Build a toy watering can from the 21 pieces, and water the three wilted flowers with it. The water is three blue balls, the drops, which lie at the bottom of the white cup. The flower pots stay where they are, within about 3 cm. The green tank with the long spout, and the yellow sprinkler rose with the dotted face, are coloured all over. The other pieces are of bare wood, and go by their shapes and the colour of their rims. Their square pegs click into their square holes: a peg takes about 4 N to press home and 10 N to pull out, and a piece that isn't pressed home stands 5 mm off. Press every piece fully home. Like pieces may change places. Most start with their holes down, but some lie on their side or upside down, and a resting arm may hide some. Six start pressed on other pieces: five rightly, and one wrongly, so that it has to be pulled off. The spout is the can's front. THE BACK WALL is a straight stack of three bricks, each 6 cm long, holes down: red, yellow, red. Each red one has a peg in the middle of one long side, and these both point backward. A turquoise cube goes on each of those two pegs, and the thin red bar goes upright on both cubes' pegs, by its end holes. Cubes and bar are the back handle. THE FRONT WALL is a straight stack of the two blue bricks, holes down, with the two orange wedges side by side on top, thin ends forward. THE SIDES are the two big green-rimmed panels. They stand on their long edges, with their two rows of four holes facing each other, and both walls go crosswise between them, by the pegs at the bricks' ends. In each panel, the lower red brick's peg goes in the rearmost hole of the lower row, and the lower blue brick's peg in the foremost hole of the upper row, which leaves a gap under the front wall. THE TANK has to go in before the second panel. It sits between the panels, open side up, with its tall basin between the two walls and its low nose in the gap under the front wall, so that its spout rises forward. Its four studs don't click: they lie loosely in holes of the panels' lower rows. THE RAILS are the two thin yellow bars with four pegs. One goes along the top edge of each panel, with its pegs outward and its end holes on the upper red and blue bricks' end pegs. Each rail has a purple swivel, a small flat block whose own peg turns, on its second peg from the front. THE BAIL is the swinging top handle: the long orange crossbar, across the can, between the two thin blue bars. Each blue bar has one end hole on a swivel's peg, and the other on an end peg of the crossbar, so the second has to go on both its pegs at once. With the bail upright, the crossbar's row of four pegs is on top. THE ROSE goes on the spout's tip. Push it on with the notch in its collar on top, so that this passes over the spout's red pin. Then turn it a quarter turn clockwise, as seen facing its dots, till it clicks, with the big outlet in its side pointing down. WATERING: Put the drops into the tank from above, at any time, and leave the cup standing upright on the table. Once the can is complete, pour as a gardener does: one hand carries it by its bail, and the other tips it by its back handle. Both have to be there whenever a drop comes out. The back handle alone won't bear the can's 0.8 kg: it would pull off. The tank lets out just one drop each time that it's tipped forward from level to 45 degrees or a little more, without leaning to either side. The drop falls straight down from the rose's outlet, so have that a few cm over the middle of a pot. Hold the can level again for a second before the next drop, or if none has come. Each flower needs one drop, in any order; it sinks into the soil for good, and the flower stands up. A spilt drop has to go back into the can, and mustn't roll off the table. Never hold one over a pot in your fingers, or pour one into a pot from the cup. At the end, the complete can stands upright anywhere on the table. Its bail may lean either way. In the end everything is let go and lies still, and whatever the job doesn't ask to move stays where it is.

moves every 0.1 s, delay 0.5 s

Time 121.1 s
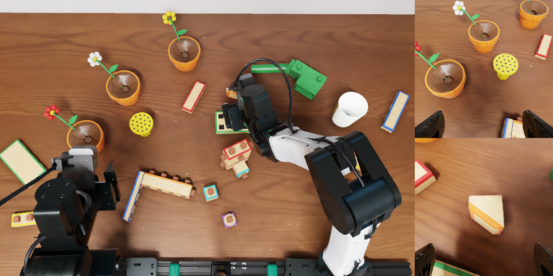C570 R520719355475567570594500533075 L445672296499556583600502500058

R498514515
R499511514
R498508513
R499505511
R500504509
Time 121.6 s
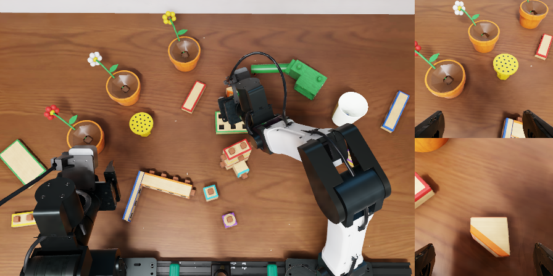C570 R517721360475567570594499534075 L445672296499556583600502500058

R501503507
R501502506
R501501505
R501500504
R502500504
